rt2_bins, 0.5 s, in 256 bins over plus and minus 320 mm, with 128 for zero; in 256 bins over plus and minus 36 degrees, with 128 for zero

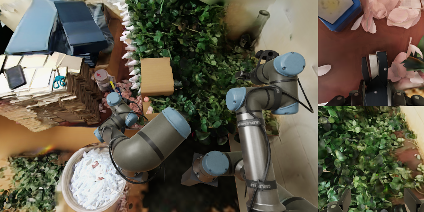R 360 -349 437, 48 -7 -87, -19 -98 -2, 87. L 271 317 40, 3 0 -100, -15 -99 0, 39. Camera -169 49 1098, 48 3 -88, 7 -100 0

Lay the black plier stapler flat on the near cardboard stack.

0 128 128 128 128 128 128 0 128 128 134 128 128 128 203
